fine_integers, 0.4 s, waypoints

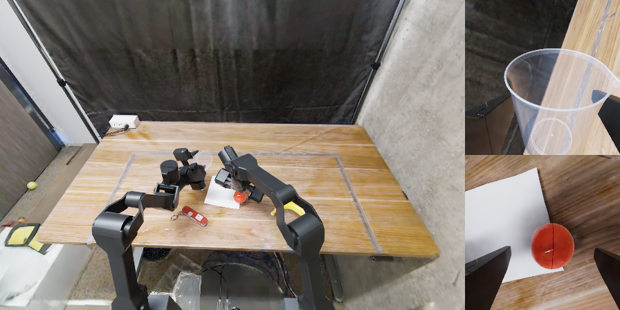R 411 -42 74, 31 -3 -95, -43 -90 -11, 77. L 521 126 139, 90 -41 -13, -28 -33 -90, 68. Camera -87 -27 790, 70 2 -71, 2 -100 -1
41130,-4163,7441,-29788,6992,-4843,7716,52124,12621,13913,-14662,14571,-17031,6783

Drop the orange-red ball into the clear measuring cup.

41575,-4215,2340,-29843,6883,-4713,7353,52110,12614,13923,-14660,14572,-17033,6230
